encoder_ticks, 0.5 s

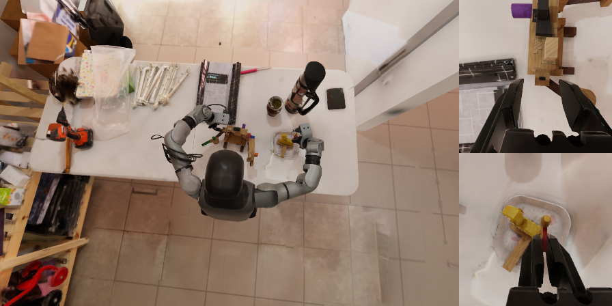R joints -45 -71 24 27 43 52 48, 311 -316 89, 41 25 -88, 31 -94 -13, 4. L joints -115 49 -126 24 -70 -1 -55, 327 70 119, -4 -51 -86, -99 11 -2, 43. Camera -8 -13 1044, 21 3 -98, 12 -99 -1
1532,1239,2320,2355,2537,2635,2599,4,742,2610,614,2317,1256,2035,1426,43

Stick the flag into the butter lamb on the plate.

1547,1247,2316,2353,2539,2625,2589,0,742,2610,614,2317,1256,2035,1426,45
